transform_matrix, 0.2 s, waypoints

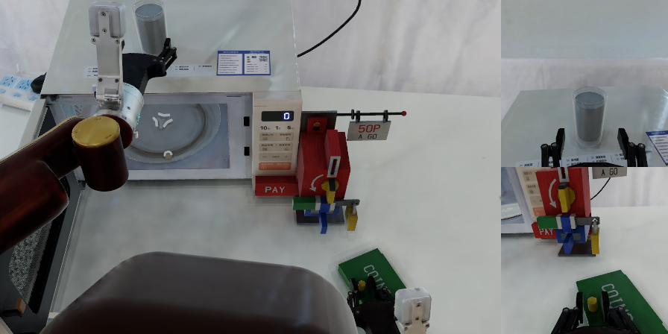R 441 -177 38, 95 26 -20, 25 -97 -8, 23. L 696 211 325, 99 1 -12, 0 -100 0, 70. Camera -46 -22 939, 63 5 -78, 8 -100 0
right matrix: 0.209 0.246 0.947 0.441 -0.023 -0.966 0.256 -0.177 0.978 -0.075 -0.196 0.038; gripper: 0.023
left matrix: 0.120 0.005 0.993 0.696 -0.002 -1.000 0.005 0.211 0.993 -0.003 -0.120 0.325; gripper: 0.070

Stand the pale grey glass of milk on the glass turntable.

right matrix: 0.210 0.246 0.946 0.441 -0.028 -0.966 0.258 -0.177 0.977 -0.081 -0.196 0.038; gripper: 0.026
left matrix: 0.121 0.004 0.993 0.696 0.000 -1.000 0.004 0.211 0.993 -0.001 -0.121 0.325
